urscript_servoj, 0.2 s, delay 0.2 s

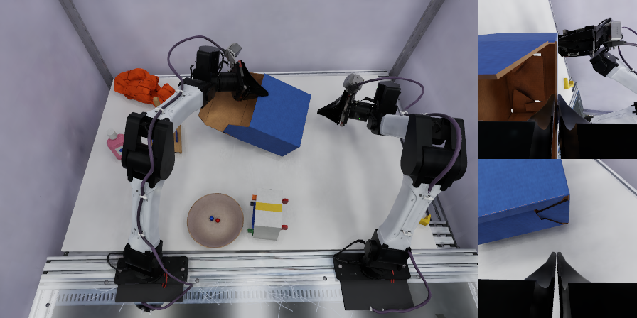R joints -9 116 67 18 -69 -29, 475 -222 111, 44 88 -17, 89 -45 0, 0. L joints -20 127 105 -4 52 -48, 479 -24 203, 26 -93 -26, -26 -33 91, 3. Camera -137 47 855, 50 1 -86, -1 -100 -2
servoj([-0.1608, 2.0310, 1.1719, 0.3201, -1.2121, -0.5103]) # right
rq_move(255) # right
servoj([-0.3426, 2.2250, 1.8311, -0.0718, 0.9040, -0.8423]) # left
rq_move(247) # left

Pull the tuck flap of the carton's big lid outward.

servoj([-0.4876, 2.0425, 1.8959, -0.4147, 0.7678, -0.4410]) # left
rq_move(255) # left
